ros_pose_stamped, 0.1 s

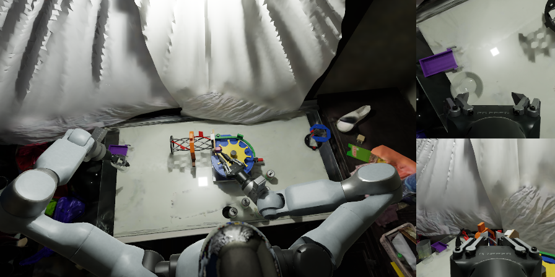R 436 -31 271, 83 54 -15, 52 -84 -16, 15. L 481 423 150, 12 -22 -97, -48 -87 14, 83. Camera 14 46 1230, 46 -3 -89, -8 -100 0
right_pose: {position: {x: 0.4364, y: -0.0308, z: 0.2709}, orientation: {x: -0.740, y: -0.158, z: -0.609, w: 0.237}}
right_gripper: {position: 0.0150}
left_pose: {position: {x: 0.4812, y: 0.4226, z: 0.1505}, orientation: {x: 0.962, y: -0.241, z: 0.084, w: 0.093}}
left_gripper: {position: 0.0831}

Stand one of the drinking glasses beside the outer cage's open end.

right_pose: {position: {x: 0.4363, y: -0.0306, z: 0.2710}, orientation: {x: -0.740, y: -0.159, z: -0.609, w: 0.237}}
right_gripper: {position: 0.0148}
left_pose: {position: {x: 0.4902, y: 0.4378, z: 0.1443}, orientation: {x: 0.962, y: -0.251, z: 0.085, w: 0.065}}
